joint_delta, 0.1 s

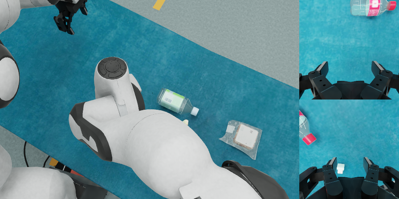R joints 31 16 21 -131 7 146 36, 313 189 107, -11 11 -99, -57 -82 -2, 53. L joints 27 17 -6 -115 -8 128 72, 554 434 173, -1 -15 -99, -100 2 0, 85. Camera 127 -49 1023, 30 14 -94, 43 -91 0

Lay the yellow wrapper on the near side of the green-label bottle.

R463432493425512497437532 L500500500500500500500501
